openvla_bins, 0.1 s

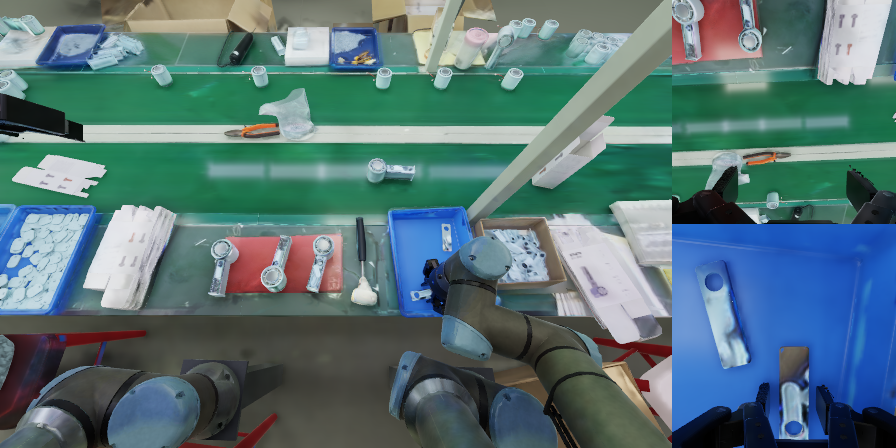R 254 188 731, 0 43 90, 14 90 -42, 42. L -406 -131 378, 2 -6 100, -100 -6 2, 88. Camera 760, 0 -43 -90

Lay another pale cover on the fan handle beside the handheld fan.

128 128 128 128 128 128 121 128 128 128 128 128 128 255
